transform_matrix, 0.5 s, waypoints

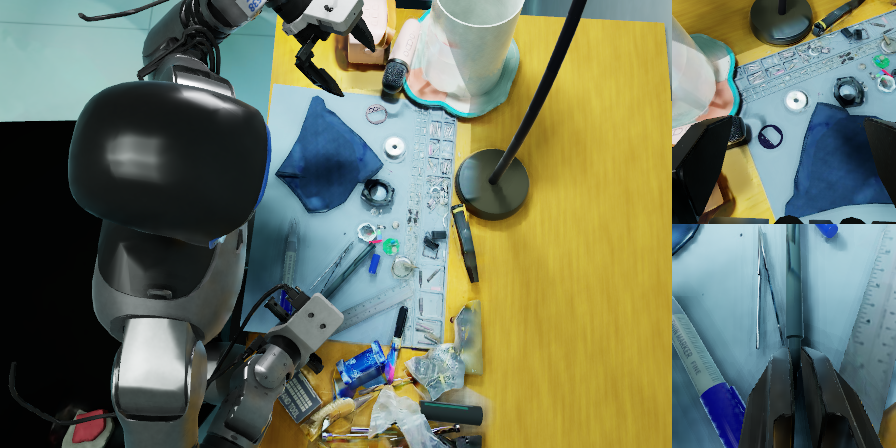R 130 -26 14, 35 67 -65, 77 -60 -21, 6. L 161 271 158, 67 -37 -64, -47 -88 2, 76. Camera 165 -155 915, -2 27 -96, 100 6 0
right matrix: 0.537 0.769 0.347 0.130 0.428 -0.602 0.674 -0.026 0.727 -0.214 -0.653 0.014; gripper: 0.006
left matrix: 0.573 -0.469 0.671 0.161 -0.284 -0.883 -0.375 0.271 0.769 0.025 -0.639 0.158; gripper: 0.076

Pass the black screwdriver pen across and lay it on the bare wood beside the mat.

right matrix: 0.537 0.769 0.347 0.130 0.430 -0.603 0.672 -0.026 0.726 -0.212 -0.654 0.014; gripper: 0.000
left matrix: 0.490 -0.765 0.418 0.158 -0.561 -0.643 -0.521 0.250 0.667 0.021 -0.745 0.139; gripper: 0.058
